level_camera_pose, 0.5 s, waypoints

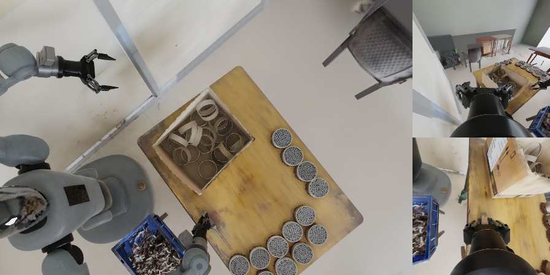R -13 1363 -176, 12 88 46, 75 -39 54, 24. L -314 951 357, 80 59 10, 13 0 -99, 101. Camera 1391, 0 99 14, 100 0 0
R497841206512588546575461554024 L421738339580559510513500401101

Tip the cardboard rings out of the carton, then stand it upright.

R497841206512588547575461553040
